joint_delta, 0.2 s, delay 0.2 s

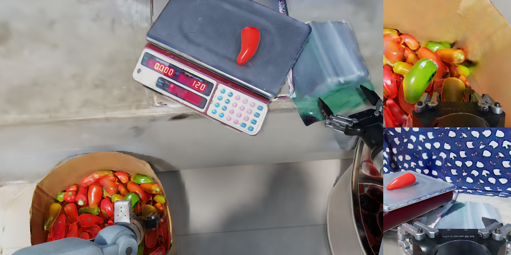R joints -67 79 57 104 4 -23 -39, 539 -347 558, 93 24 -29, 24 -97 -1, 104. L joints 21 -52 72 -81 -98 -4 -32, 370 129 178, 42 -19 -89, -10 -98 16, 42. Camera 127 23 1381, 39 -3 -92, -8 -100 0

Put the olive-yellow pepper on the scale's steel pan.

L441595484315478541409493
